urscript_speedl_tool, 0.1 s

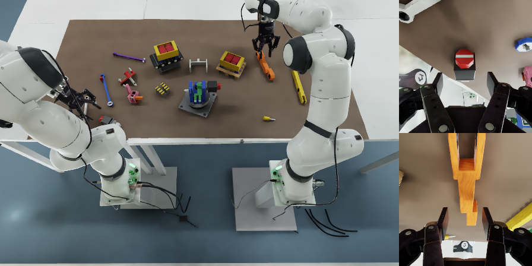R 329 915 869, 9 84 -53, 98 1 19, 48. L -504 920 532, 66 70 -27, 38 -1 93, 64. Camera 982, -2 91 42, 100 2 0

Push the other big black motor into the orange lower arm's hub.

speedl(in_tool([-0.002, 0.001, 0.019, 0.00, 0.00, 0.00]), a=5) # right
rq_move(116) # right
speedl(in_tool([0.003, 0.002, 0.017, 0.00, 0.00, 0.00]), a=5) # left
rq_move(70) # left
